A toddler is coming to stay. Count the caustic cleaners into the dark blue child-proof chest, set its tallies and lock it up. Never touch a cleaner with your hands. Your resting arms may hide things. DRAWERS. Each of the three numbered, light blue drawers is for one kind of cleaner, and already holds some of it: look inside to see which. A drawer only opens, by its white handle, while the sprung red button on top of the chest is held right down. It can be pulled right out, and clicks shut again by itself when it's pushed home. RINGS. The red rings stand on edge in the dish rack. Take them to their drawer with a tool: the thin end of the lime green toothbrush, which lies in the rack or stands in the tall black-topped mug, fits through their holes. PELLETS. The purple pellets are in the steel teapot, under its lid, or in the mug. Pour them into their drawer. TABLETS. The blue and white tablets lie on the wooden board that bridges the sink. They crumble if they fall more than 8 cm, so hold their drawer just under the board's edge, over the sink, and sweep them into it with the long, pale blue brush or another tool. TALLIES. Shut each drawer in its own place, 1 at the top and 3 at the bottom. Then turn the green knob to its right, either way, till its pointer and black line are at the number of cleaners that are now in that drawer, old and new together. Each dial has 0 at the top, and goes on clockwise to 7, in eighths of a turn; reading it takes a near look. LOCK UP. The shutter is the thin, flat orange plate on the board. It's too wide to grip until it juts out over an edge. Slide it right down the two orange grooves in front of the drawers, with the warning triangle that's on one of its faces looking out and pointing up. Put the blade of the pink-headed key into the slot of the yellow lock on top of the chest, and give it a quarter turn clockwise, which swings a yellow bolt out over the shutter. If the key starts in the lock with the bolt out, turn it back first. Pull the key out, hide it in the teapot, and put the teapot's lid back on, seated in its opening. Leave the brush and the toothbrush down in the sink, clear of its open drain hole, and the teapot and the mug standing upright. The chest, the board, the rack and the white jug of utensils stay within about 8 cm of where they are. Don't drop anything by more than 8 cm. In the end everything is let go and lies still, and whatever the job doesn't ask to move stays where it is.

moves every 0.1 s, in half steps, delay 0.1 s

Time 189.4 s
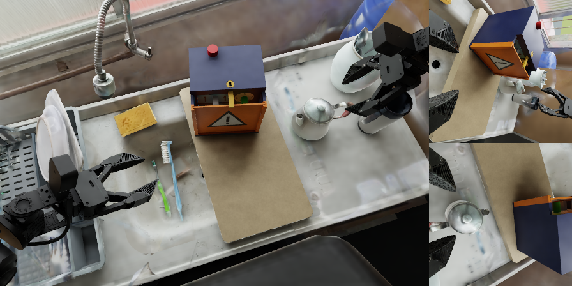C569 R579671345455589503506500600069e636582268 L468671300574548548559490420059e389600198

hold
hold
hold
hold
hold
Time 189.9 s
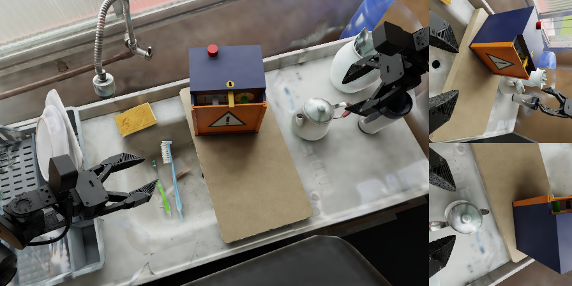C569 R579671345454589503506500600069e636582268 L468671300574548548559490420059e389600198

hold
hold
hold
hold
hold
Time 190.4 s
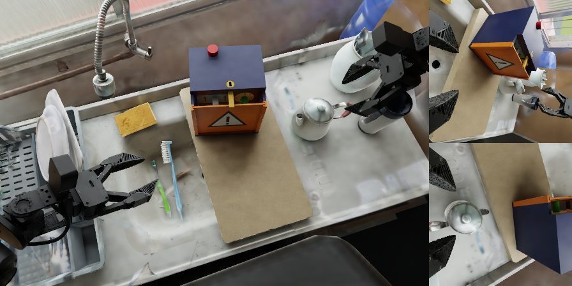C569 R579671345454589503506500600069e636582268 L468671300574548548559490420059e389600198

hold
hold
hold
hold
hold
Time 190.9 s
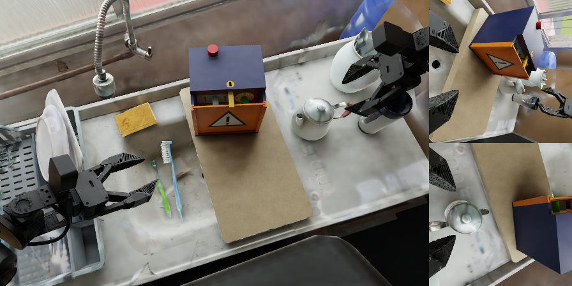C569 R579671345454589503506500600069e636582268 L468671300574548548559490420059e389600198

done
